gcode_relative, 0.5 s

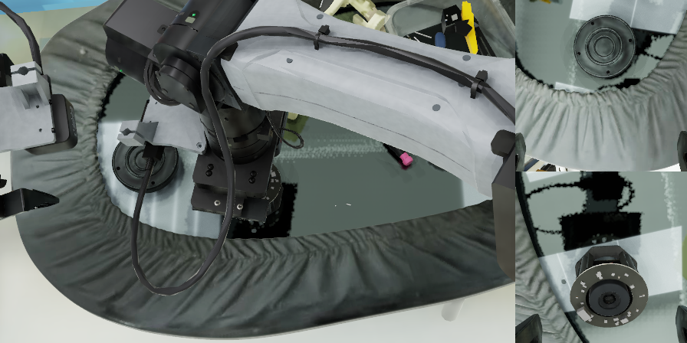R 252 34 68, -1 -1 -100, 96 -27 -1, 85. L 276 233 115, 21 -41 -89, -98 -13 -17, 97. Camera -2 0 700, 37 4 -93, -7 -100 -7

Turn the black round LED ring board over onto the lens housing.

T1 G91 G1 X0.3 Y-0.7 Z-12.9 A-0.1 B0.0 C0.0 S75.9
T2 G91 G1 X0.0 Y0.0 Z0.0 A0.0 B0.0 C0.0 S98.2
